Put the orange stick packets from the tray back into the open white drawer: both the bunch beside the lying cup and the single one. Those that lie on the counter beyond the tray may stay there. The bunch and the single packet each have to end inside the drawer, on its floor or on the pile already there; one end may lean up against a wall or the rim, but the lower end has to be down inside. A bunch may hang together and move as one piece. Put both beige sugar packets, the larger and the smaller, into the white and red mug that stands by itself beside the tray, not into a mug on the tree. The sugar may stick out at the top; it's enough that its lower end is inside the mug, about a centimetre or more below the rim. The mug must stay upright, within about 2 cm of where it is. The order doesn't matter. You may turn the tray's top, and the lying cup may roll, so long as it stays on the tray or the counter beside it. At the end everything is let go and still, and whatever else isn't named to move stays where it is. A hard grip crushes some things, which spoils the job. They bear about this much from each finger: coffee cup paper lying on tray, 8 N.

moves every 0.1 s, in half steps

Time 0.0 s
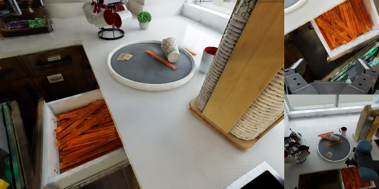C544 R431525356500600499496499400085

R500500500500500500460
R500500500500500500460
R500500500500500500460
R500500500500500500470
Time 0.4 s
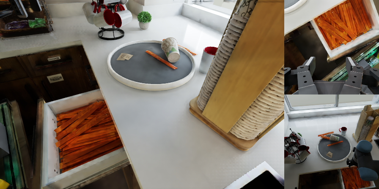C544 R431525356500600499496499400047

R500500500500500500485
R500500500500500500495
hold
hold
R507500504500498500500
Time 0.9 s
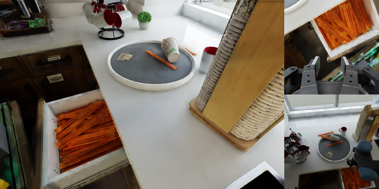C544 R431525356500600499496499400037

R526500516500488500500
R555502538502476501500
R586506560501462502500
R609518582501454502500
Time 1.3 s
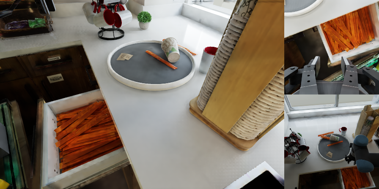C544 R442525364500600499513499401037

R626534601501446502500
R634554623503440503500
R637576639503434503500
R629600651503432503500
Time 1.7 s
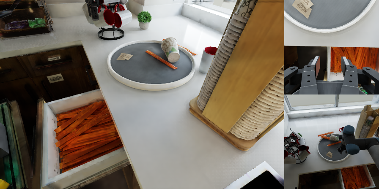C544 R467535386498600501549501413037

R617622655503434503500
R598636656503436503500
R579642646503440503500
R557640633504446501500
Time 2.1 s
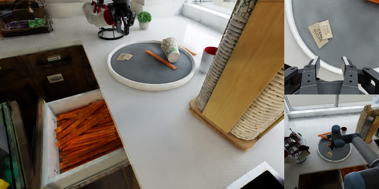C544 R485560414497600502579504439037

R539628610504456501500
R524602585502466501500
R511566552499480502500
R502530521499490502500
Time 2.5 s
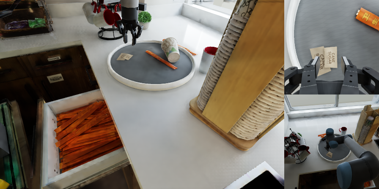C544 R490576428496600502590505456037

R498510506
R498504501
R498504499
R498504499
R498504499
R498504499
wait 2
R498530501
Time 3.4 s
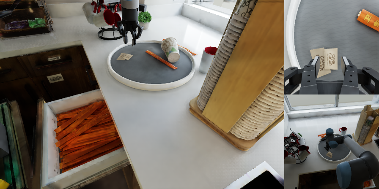C544 R490577428495600502590505457037

R499584504
R496604505
R497568503
R498520501
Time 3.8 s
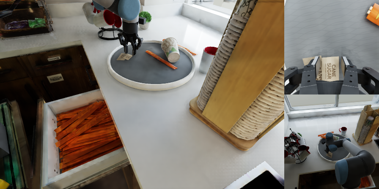C544 R490590429495600502590505457037

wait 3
R498502499
R498504499
R500504500
R500506500
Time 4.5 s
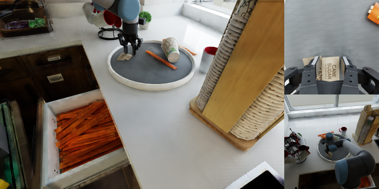C544 R490591429495600502590505457037

R500506500
R500504500
R500504500
R500506500
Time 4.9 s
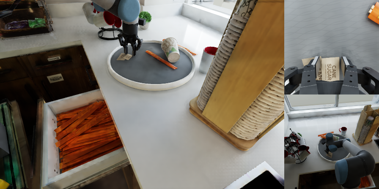C544 R490592429495600502590505457037

R500506500
R500506500
R500500500
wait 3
R500500500500500500492
R500498500500500500492
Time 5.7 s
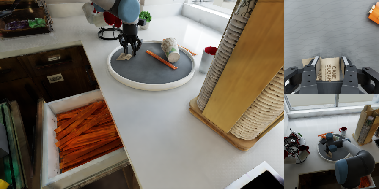C544 R489592429495600502590505457033

R500498500500500500493
R501496498
R501496498
R501496498
R502474499
R504452499
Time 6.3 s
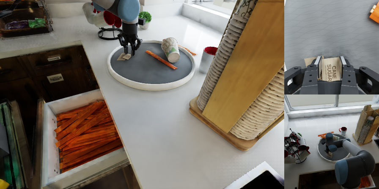C544 R489590429495600502590506457030

R527432494502510492500
R548426488506518487500
R566424483507526483500
R569424481509526484500
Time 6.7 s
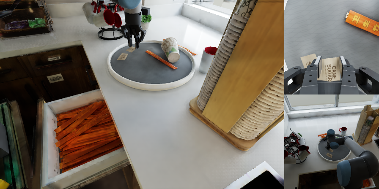C544 R496579427502600505585501447030

R564434484507524483500
R555442485507520485500
R534462492503512490500
R519476493503506497500
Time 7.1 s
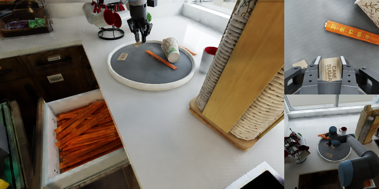C544 R504572425509599507579498438030

R507486496
R507488498
R507488498
R507488498
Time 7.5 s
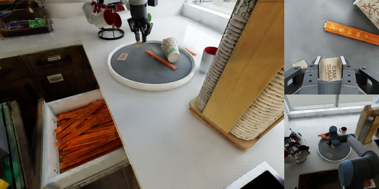C544 R504571425509599508579498438030

R504492499
R502496499
hold
hold
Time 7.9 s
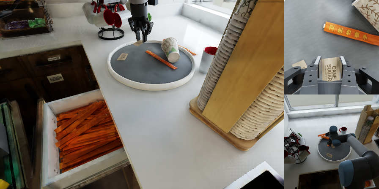C544 R505570425509599508578498438030

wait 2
R513498500499504496500
R551496497501516490500
R604492490502532480500
R654488483507548471500
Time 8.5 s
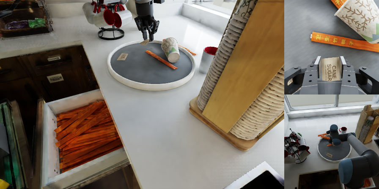C544 R517568424519598508569492428030

R687484472509560463500
R705478459515570459500
R706476444519572458500
R694472434522572456500
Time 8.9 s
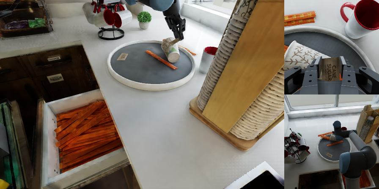C544 R554562416547588503529487405030

R674474432523566459500
R643476435522558463500
R607484445520544470500
R564494463514528481500
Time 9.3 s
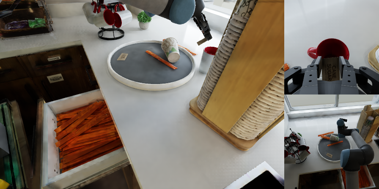C544 R578556405565576494494498400030

R528504484507512492500
R507510496
R500512500
R500512500
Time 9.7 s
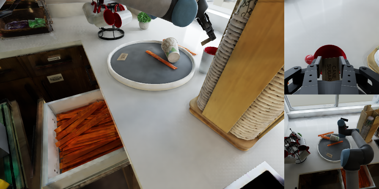C544 R581556403567574494490500400030

R500512500
R500508500
R500504500
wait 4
R513502500499500496500
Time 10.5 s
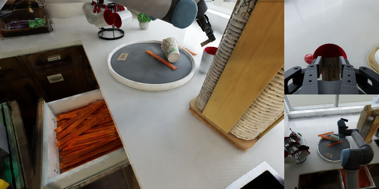C544 R581557403567574494490500400030

R525504499499500489500
R530504499498500485500
R530504499498500485500
R530506499498500485500
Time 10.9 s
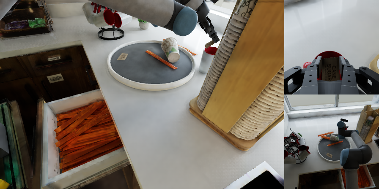C544 R586558403573568493490500400030

R531508501498500485500
R521516500498500487500
R515522500499498491500
R508528500500498494500
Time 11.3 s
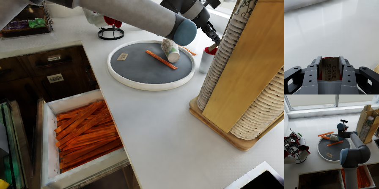C544 R590561403578562493491500400030

R503530503500498494500
R501532502500500494500
R499534502
R499536502499500496500
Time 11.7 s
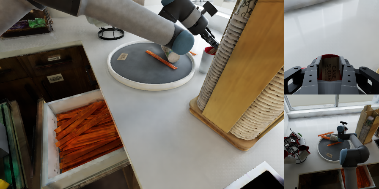C544 R590567403580559493491500400030

R499534504
R499534504499500496500
R496522505
R496510505
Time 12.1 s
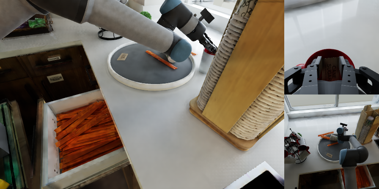C544 R591571403581558492490500400030

R496502505500498500510
R496500505500498500510
R496500505500500500509
hold
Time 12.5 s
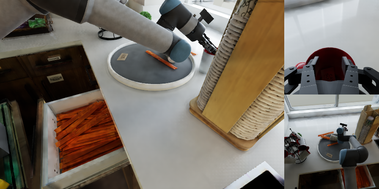C544 R590572403581558492490500400039

R491470501
R484444504
R462414509496492505500
R445404515493484510500
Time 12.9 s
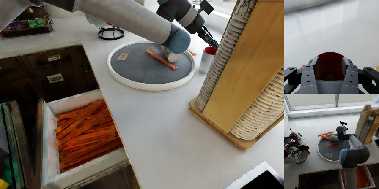C544 R586562404580559494493499400039

R436412518490478514507
R440428517490478512507
R463460512493486508506
R484478505499494504500
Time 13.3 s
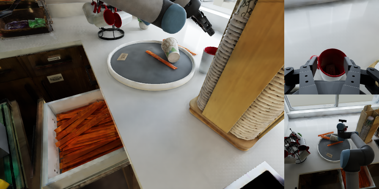C544 R577552406576565499505493400046

R499494502
R499494502
R500494500
R500494500
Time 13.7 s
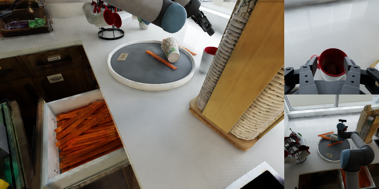C544 R577552406576565499505494400046

R500494500
R500496500
hold
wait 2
R491504508497496503500
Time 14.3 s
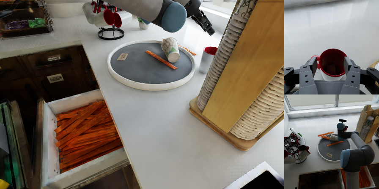C544 R577551407576565500505494400046

R465518527488484511500
R423538554478468525500
R376556575468452536500
R335570587461438546500
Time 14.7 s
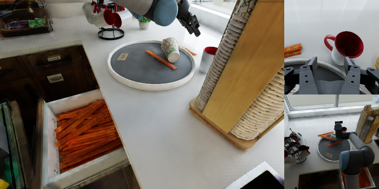C544 R561559416564577504528482406046

R300576587457428552500
R273576579458420556500
R257568563464418556500
R252558543468420555500
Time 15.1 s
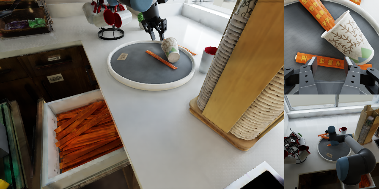C544 R520572430530595506576480438046

R264546526474428551500
R294534510480438544500
R338524502487452534500
R398514498493470523500
